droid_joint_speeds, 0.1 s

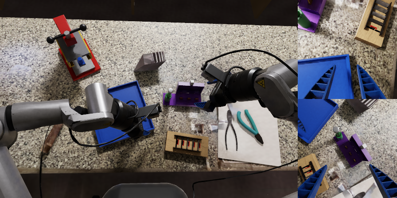R joints -92 -91 70 -94 62 -74 60, 432 -259 158, 24 36 -90, 83 -56 1, 97. L joints -99 56 -84 -109 -73 -48 -86, 333 -46 52, -2 -52 -86, -96 -22 15, 47. Camera 156 -12 848, 34 -6 -94, -1 -100 6

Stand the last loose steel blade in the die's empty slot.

[0.00, 0.00, 0.00, 0.00, 0.00, 0.00, 0.00, 0.04, -0.44, -0.23, -0.29, 0.60, 0.28, -1.07, -0.33, 0.54]
